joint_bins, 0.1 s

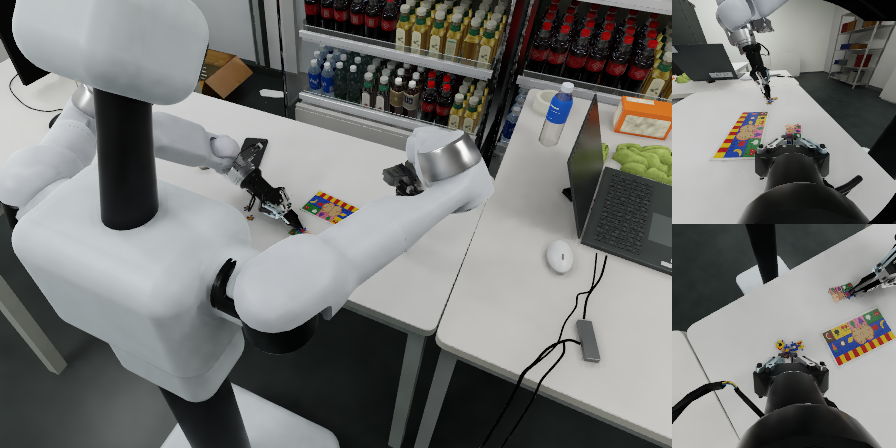R joints 32 66 -103 56 23 37 -63, 533 -180 13, -22 13 -97, 51 86 1, 14. L joints -16 -53 95 -63 -68 -26 53, 486 57 9, -12 -86 -50, -99 14 0, 8. Camera -308 -466 978, 62 32 -71, 46 -89 0

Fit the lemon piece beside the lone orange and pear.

130 127 128 131 128 126 127 33 128 128 128 128 128 128 128 24
